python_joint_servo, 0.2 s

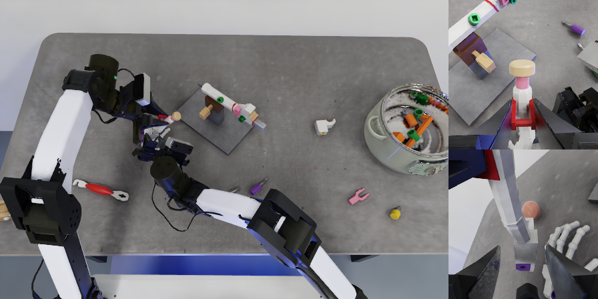R joints 58 133 89 30 30 55, 417 182 111, 87 43 -26, 12 -69 -72, 41. L joints -6 115 110 -67 43 77, 430 144 192, 12 -69 -71, -99 -7 -9, 19. Camera -1 4 928, 43 -2 -90, 0 -100 2
right.servo_j([1.009, 2.329, 1.555, 0.517, 0.528, 0.968])
right.gripper.move(0.041)
left.servo_j([-0.098, 2.010, 1.912, -1.176, 0.750, 1.341])
left.gripper.move(0.019)

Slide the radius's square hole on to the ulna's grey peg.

right.servo_j([0.998, 2.357, 1.593, 0.504, 0.518, 0.960])
left.gripper.move(0.000)
